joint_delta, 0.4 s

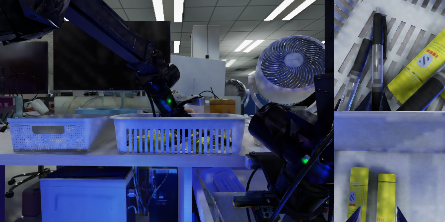R joints 27 114 25 31 15 26, 291 -192 -107, 55 0 -84, -1 -100 -1, 33. L joints -32 151 136 -43 15 31, 505 -59 16, 27 -49 -83, -91 -41 -6, 9. Camera -31 -9 103, 100 1 -2, 1 -100 0

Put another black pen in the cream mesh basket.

R551152505126521545501 L505453507448501504491
